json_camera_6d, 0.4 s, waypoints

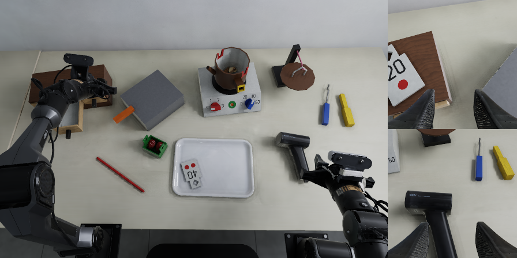R 354 85 695, 13 -46 88, 99 12 -8, 45. L -304 -144 828, 6 -30 95, 99 14 -1, 39. Camera 855, -3 -41 -91
{"right": {"position": [0.354, 0.085, 0.695], "rotation": [0.067, -0.882, -0.467, 0.989, 0.119, -0.083], "gripper": 0.045}, "left": {"position": [-0.304, -0.144, 0.828], "rotation": [0.128, -0.944, -0.305, 0.990, 0.139, -0.014], "gripper": 0.039}}

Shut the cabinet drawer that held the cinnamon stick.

{"right": {"position": [0.354, 0.084, 0.695], "rotation": [0.069, -0.881, -0.467, 0.989, 0.121, -0.081], "gripper": 0.046}, "left": {"position": [-0.401, -0.020, 0.827], "rotation": [-0.071, -0.983, -0.167, 0.997, -0.073, 0.004], "gripper": 0.039}}
